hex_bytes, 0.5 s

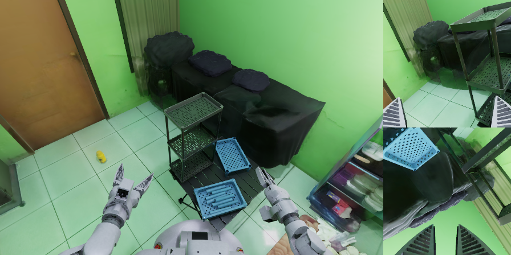R 341 782 482, -13 23 96, -84 -54 2, 29. L -208 701 428, 6 34 94, 95 27 -16, 119. Camera 1187, 2 72 70, 100 -2 0

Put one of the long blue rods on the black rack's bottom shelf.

8F18009215C777C9DFC17800800800800800800025
